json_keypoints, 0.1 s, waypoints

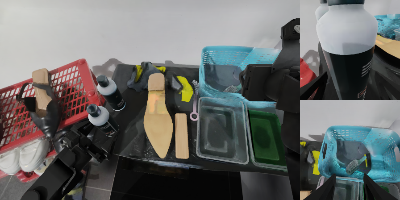R 550 -123 171, 71 6 -70, 8 -100 0, 46. L 420 251 48, 90 -41 -18, -42 -91 -2, 81. Camera 310 66 480, 44 13 -89, 14 -99 -8
{"right": {"points": [465.1, -130.1, 254.9, 547.4, -89.9, 170.7, 553.0, -155.3, 170.5]}, "left": {"points": [312.5, 299.3, 69.2, 399.1, 204.9, 46.6, 440.9, 296.3, 48.7]}}

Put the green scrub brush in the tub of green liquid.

{"right": {"points": [465.0, -128.9, 254.9, 546.8, -89.0, 169.9, 552.5, -154.9, 170.2]}, "left": {"points": [288.3, 310.0, 76.7, 374.7, 215.3, 53.3, 416.7, 307.9, 54.4]}}
